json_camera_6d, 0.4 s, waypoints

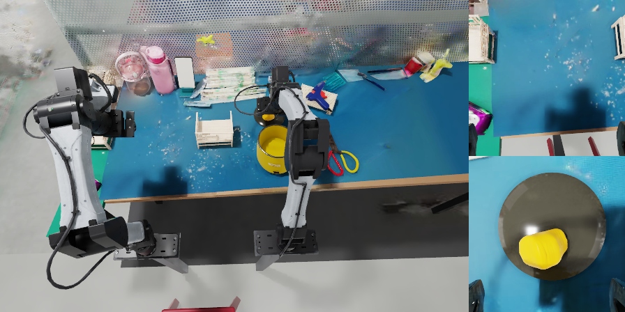R 148 -177 1055, -4 7 100, 100 -1 4, 89. L -330 -81 743, -3 0 100, 100 0 3, 98. Camera 940, 2 -47 -88
{"right": {"position": [0.148, -0.177, 1.055], "rotation": [-0.017, -0.998, 0.066, 0.999, -0.015, 0.042], "gripper": 0.089}, "left": {"position": [-0.330, -0.081, 0.743], "rotation": [0.004, -1.000, -0.005, 1.000, 0.003, 0.030], "gripper": 0.098}}

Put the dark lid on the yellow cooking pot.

{"right": {"position": [0.147, -0.172, 1.061], "rotation": [-0.019, -0.996, 0.081, 0.999, -0.016, 0.033], "gripper": 0.088}, "left": {"position": [-0.330, -0.081, 0.743], "rotation": [0.004, -1.000, -0.005, 1.000, 0.003, 0.030], "gripper": 0.098}}
